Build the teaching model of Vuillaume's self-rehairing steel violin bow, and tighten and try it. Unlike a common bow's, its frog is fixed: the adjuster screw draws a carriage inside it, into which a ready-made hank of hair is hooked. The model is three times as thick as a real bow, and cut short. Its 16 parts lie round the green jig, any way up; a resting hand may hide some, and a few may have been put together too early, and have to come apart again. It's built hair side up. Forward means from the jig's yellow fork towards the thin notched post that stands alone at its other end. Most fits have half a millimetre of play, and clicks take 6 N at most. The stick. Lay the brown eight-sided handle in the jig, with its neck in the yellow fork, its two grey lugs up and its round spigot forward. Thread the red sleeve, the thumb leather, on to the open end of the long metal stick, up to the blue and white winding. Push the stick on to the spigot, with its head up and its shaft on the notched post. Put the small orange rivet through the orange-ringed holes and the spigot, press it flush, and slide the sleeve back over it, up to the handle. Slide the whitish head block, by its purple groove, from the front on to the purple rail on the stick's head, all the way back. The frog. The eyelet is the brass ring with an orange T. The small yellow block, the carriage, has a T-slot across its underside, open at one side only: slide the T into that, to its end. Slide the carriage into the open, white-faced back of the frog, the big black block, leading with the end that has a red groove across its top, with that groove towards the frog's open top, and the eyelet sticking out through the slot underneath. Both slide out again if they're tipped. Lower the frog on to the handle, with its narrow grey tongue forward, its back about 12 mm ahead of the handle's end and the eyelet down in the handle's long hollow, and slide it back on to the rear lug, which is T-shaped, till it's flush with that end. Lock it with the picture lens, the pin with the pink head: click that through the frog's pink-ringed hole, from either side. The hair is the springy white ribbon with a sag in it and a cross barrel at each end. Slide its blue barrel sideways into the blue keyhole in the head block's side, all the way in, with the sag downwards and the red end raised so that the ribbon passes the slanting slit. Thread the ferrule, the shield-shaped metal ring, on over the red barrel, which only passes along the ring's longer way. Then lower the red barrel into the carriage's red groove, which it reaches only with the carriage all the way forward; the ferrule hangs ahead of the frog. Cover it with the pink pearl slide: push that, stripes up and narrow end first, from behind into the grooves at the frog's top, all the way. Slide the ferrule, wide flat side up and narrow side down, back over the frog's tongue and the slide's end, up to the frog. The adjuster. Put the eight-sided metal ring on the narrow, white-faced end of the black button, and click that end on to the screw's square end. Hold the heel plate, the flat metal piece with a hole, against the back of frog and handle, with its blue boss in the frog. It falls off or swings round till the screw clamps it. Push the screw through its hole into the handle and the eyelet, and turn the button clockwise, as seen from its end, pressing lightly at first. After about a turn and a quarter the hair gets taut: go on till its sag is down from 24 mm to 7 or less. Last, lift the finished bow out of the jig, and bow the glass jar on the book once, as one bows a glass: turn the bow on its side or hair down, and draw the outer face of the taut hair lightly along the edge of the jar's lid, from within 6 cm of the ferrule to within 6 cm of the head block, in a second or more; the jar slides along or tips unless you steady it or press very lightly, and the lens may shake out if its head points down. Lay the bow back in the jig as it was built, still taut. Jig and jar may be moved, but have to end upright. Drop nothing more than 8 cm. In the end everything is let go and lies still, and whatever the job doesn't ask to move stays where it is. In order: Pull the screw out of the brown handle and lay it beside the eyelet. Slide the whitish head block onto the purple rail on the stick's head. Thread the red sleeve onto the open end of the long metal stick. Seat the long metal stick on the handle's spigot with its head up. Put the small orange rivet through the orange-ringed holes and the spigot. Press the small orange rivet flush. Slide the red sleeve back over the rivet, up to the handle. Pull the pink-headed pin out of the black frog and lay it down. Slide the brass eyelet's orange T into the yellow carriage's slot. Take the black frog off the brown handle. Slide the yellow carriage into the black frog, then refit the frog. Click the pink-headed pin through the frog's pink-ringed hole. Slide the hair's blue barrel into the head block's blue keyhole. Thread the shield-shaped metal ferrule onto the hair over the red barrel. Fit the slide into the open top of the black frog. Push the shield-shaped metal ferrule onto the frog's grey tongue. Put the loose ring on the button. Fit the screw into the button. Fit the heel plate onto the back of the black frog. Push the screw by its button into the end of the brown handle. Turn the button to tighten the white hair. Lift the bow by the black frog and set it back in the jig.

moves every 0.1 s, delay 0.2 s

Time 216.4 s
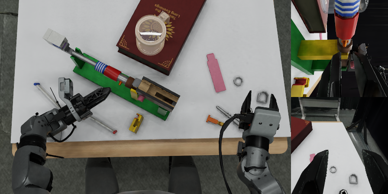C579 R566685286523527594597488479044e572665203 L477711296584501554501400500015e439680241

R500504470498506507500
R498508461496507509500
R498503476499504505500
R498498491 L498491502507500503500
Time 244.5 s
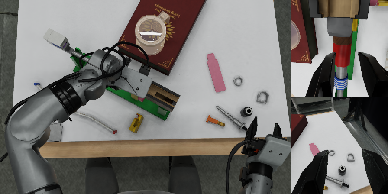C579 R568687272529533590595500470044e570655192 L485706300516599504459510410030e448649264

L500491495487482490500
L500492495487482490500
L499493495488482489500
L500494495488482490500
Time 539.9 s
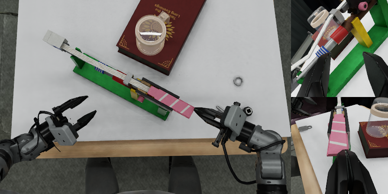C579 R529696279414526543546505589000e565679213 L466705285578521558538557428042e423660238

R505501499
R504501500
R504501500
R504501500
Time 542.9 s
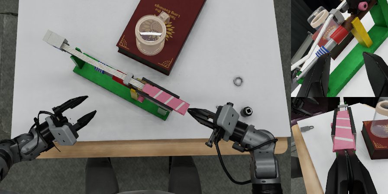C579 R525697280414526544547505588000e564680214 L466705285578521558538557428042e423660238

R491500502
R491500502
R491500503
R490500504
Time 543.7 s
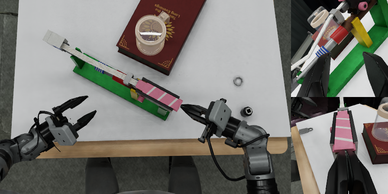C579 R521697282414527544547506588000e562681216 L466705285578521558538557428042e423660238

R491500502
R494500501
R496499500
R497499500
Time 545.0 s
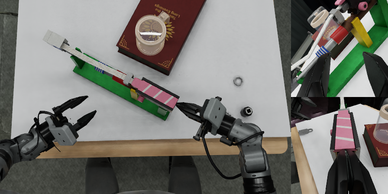C579 R519697283414527544546505588000e562682217 L466705285578521558538557428042e423660238

hold
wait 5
R509498495501500501500 L495497497499493497500
R520497489 L489495495497486494500
R509485493499502497540 L489493494497485493500
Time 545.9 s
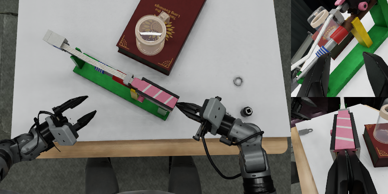C579 R519697283414527543546505588000e562682217 L466705285578521559539557428042e423660237

R494476500495504494540 L490493496497486494500
R479469502492504492530 L491494496498487494500
R486480500493504494511 L493496497498491496500
R489489500498501491500 L491495496498489495500
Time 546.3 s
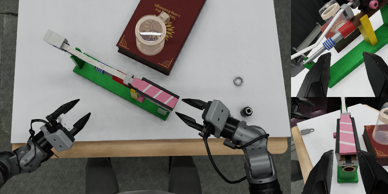C579 R518691282416531544547505588035e565679217 L462703283568519571555552434042e421658233

R489493503504499488500 L486493494497485494500
R489494504510495486500 L483492491496481492500
R493500502512494486500 L482491491496481491500
R497502503514493486500 L482492490495481491500
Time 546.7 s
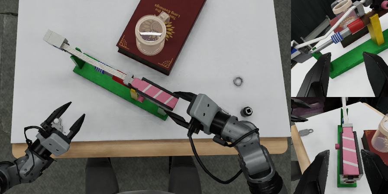C579 R511684282419540543545495589041e567678225 L457701281555516582570545445042e419655230

R495498504516492487500 L481492489495481491500
R495498504516491487500 L481492488495481491500
R495498504516491487500 L481492488495481492500
R495499505515491486500 L481492488495481491500
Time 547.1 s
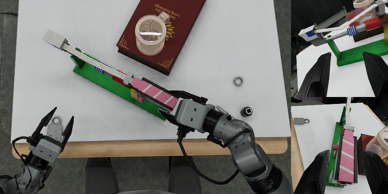C579 R509684283421545542535475591041e569675228 L450698279538516591584536459042e418653226

R495499505515491486500 L481492487495481491500
R496500505515490486500 L481493487495481491500
R496500505515490486500 L481492487495481491500
R496500506515490486500 L482493487494481490500
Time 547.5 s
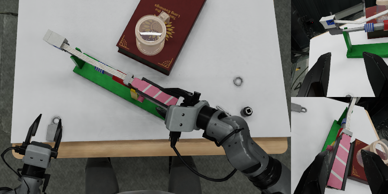C579 R506682284423550541514452586041e570671234 L442694275514518597595525482042e417649223

R497502507514490486500 L482493487494480490500
R498502507514490486500 L482494487494480490500
R498502508514490486500 L483495487494481491500
R498502508514489486500 L483495487494481491500
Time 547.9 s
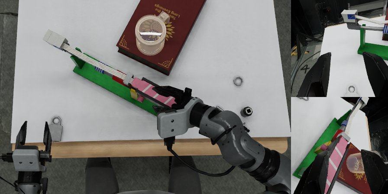C579 R503682284425555538493436577041e571667239 L435691271492522597599514504042e417645221

R498502508513489486500 L484495487494481491500
R498502508513489485500 L485496487494480490500
R498502509513489485500 L486497488494480490500
R499503509513489486500 L492499491496487493500
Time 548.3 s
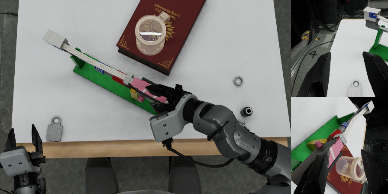C579 R501682285428559536473428565041e570664243 L429689269475528593597507524042e417642220

R499503510513489486500 L497500494497494496500
R499502510513488486500 L501501496
R499502511512488486500 L501501497
R498502510512487486500 L502501497
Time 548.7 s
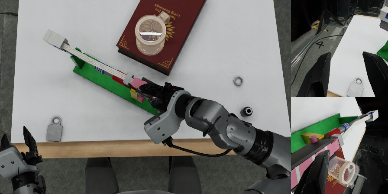C579 R499682286432565534452426547041e569661248 L425688267463533587592502538042e418640219

R498502510512487486500 L501501497
R498502510511487486500 L501501497
R499502511511487486500 L501501497
R499502511511487487500 L501502497
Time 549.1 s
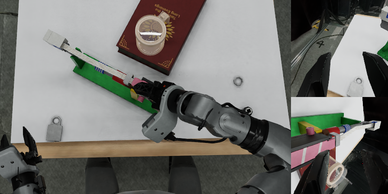C579 R496683288438572530431431523041e566658254 L425688266463534587592501539042e418640219

R499502511510486487500 L501502497
R499502512510486487500 L501501498
R499502512510486487500 L502501498
R499503512509486487500 L502501498
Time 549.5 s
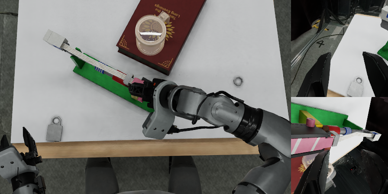C579 R495684289444578527418442499041e562655259 L425688266463534586592501539042e418640219

R499502511509485487500 L502501498
R499502512508485487500 L502501498
R499503512508485488500 L502501499
R499503512508485488500 L502501499
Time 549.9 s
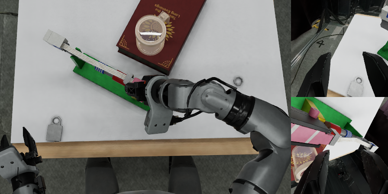C579 R493685290450583525413455478041e558652263 L425688266463534586592501539042e418640219

R499502512508485488500 L502501498
R499502512507484488500 L502501498
R499502512506484489500 L502501498
R500503512506484489500 L502501498
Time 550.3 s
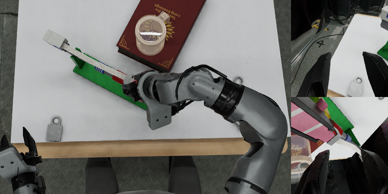C579 R492687292458588522415471455041e552648267 L425688266463534586592501539042e418640219

R500503512506484489500 L502501498
R501503512506484489500 L502501499
R501503512505484488500 L502501499
R501502512505484489500 L502501498
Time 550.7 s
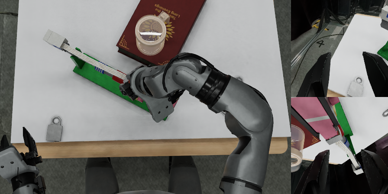C579 R490689294466592518426485435041e544645269 L425688266463534586592501539042e418640219

R502503513505485489500 L501501498
R504501512504491492500 L502501498
R504501512504491493500e486484500 L502501498
R502501511503489493500e485483499 L502501499
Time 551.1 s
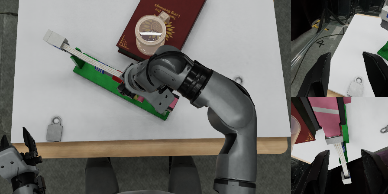C579 R490691296475596516443498418041e535641271 L425688266463534586592501539042e418640219

R501502511504490494500 L502501499
R502501510503496496500 L502501499
R502497509 L502501498
R499494508502502501500 L501501498
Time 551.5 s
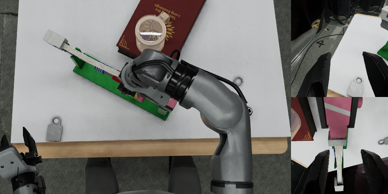C579 R490693296480597513454503411041e532638271 L425688266463534586592501539042e418640219

R499494508502503501500 L501501498
R499494509502503501500 L501501499
R499494508502502501500
R500494508503502501500
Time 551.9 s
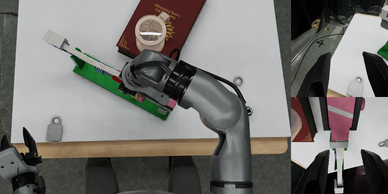C579 R490694297481597513454503411041e531638271 L425688266463535586592501539042e418640219

R499494508503502501500
R499493507502502502500
R499493507502502502500
R499494507502502502500
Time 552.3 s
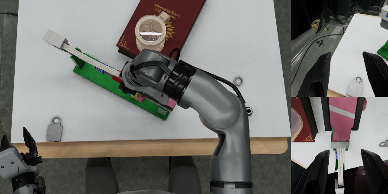C579 R491694297481597513454503411041e531638271 L426688266463535586592501539042e418640219

R499494507502502502500
R499494507502502502500
R499494507502502501500
R499494507502502501500
R499494507503502501500
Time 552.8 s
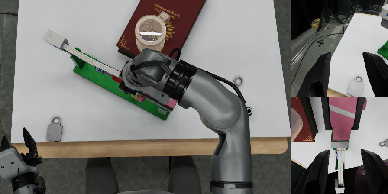C579 R490693297481597513454503411041e531638271 L426689266463535586592501539042e418640219

R499494507503502501500
R499494507502502501500
R499494506502502502500
R499494506502502502500
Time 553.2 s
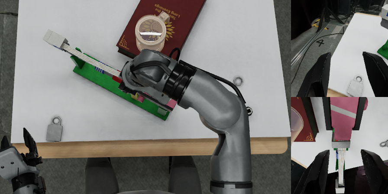C579 R491693297481597514454504411041e531638271 L426688266463535586592501539042e418640219

R499494506502502502500
R498494506501502502500
R498494506501502502500
R498494506502503502500
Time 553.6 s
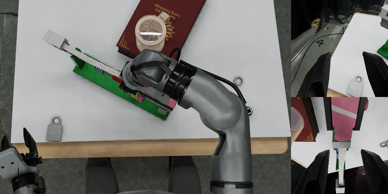C579 R491693297481597514454504411041e531638271 L426688266464535586592501539042e418640219

R498494507502503501500
R498494506502502502500
R499494505
R499494506502502502500
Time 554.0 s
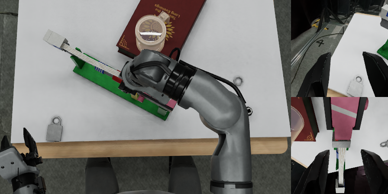C579 R491693297482597514454504411041e531638271 L426688266464535586592501539042e418640219

R498494506501502502500
R497494506501502502500
R498495506501502502500
R499494507502502501500
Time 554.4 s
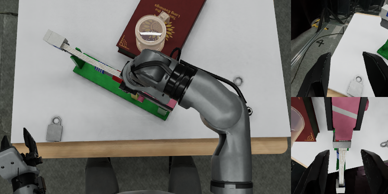C579 R491693297481597513455503411041e531638271 L426688266464535586592501539042e418640219

R499494507502503501500
R499494508503503501500
R499494507502502502500
R499494506502502502500
